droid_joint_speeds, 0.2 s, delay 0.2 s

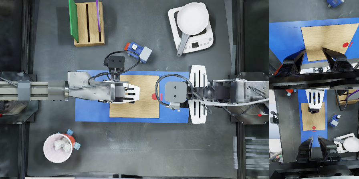R joints -2 -22 27 1 57 0, 4 -129 217, 0 45 -89, 100 -2 -1, 16. L joints 2 14 6 0 67 -87, 4 48 107, 0 -5 -100, -4 -100 5, 60. Camera -17 -1 848, 6 -1 -100, 0 -100 1

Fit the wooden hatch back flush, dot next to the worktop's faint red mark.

[-0.01, -0.40, 0.25, 0.00, 0.14, -0.01, 0.46, 0.01, -0.16, -0.20, 0.00, 0.38, 0.01, 0.00]
